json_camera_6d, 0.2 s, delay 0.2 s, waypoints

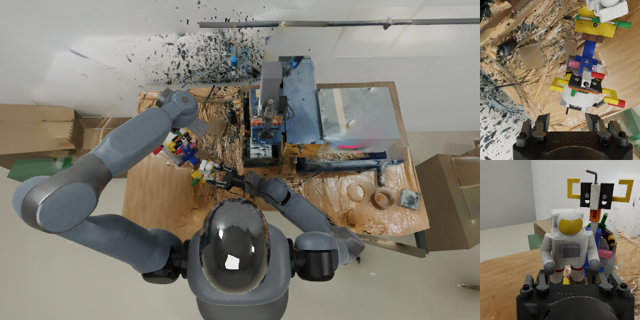R -125 56 1127, -85 -19 49, 38 -86 33, 52. L -221 -137 1002, -22 -2 98, -58 81 -11, 55. Camera 1283, -1 -36 -93
{"right": {"position": [-0.125, 0.056, 1.127], "rotation": [-0.362, -0.472, -0.804, 0.385, -0.861, 0.332], "gripper": 0.052}, "left": {"position": [-0.221, -0.137, 1.002], "rotation": [0.789, 0.586, 0.186, -0.575, 0.810, -0.114], "gripper": 0.055}}

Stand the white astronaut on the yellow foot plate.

{"right": {"position": [-0.133, 0.046, 1.129], "rotation": [-0.358, -0.483, -0.799, 0.416, -0.848, 0.327], "gripper": 0.032}, "left": {"position": [-0.215, -0.127, 1.004], "rotation": [0.794, 0.586, 0.164, -0.571, 0.811, -0.133], "gripper": 0.056}}
